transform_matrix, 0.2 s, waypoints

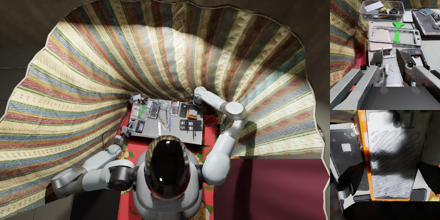R 516 -265 34, -7 2 -100, -22 -97 0, 82. L 372 307 78, 83 -25 -50, -29 -96 1, 21. Camera 65 4 1335, 32 0 -95, -2 -100 -1
right matrix: 0.972 -0.224 -0.068 0.516 -0.224 -0.974 0.019 -0.265 -0.071 -0.003 -0.997 0.034; gripper: 0.082
left matrix: 0.480 -0.289 0.828 0.372 -0.140 -0.957 -0.253 0.307 0.866 0.006 -0.500 0.078; gripper: 0.021

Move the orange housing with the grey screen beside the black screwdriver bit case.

right matrix: 0.972 -0.224 -0.074 0.514 -0.224 -0.975 0.012 -0.266 -0.075 0.005 -0.997 0.033; gripper: 0.070
left matrix: 0.481 -0.290 0.828 0.372 -0.140 -0.957 -0.253 0.307 0.866 0.006 -0.501 0.078; gripper: 0.022
